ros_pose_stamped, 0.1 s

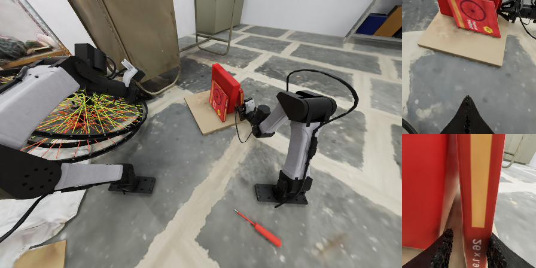R 495 -217 79, 91 39 -12, 40 -89 22, 37. L 298 250 280, 51 -59 -62, -75 -66 1, 0. Camera -105 -5 569, 60 5 -80, 6 -100 -2
right_pose: {position: {x: 0.4950, y: -0.2172, z: 0.0786}, orientation: {x: -0.711, y: -0.228, z: -0.662, w: 0.060}}
right_gripper: {position: 0.0366}
left_pose: {position: {x: 0.2982, y: 0.2504, z: 0.2803}, orientation: {x: 0.822, y: -0.369, z: 0.393, w: 0.185}}
left_gripper: {position: 0.0000}

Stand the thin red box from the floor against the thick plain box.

right_pose: {position: {x: 0.4583, y: -0.2343, z: 0.1124}, orientation: {x: -0.682, y: -0.235, z: -0.690, w: 0.059}}
right_gripper: {position: 0.0358}
left_pose: {position: {x: 0.2981, y: 0.2505, z: 0.2801}, orientation: {x: 0.823, y: -0.368, z: 0.392, w: 0.185}}
left_gripper: {position: 0.0004}
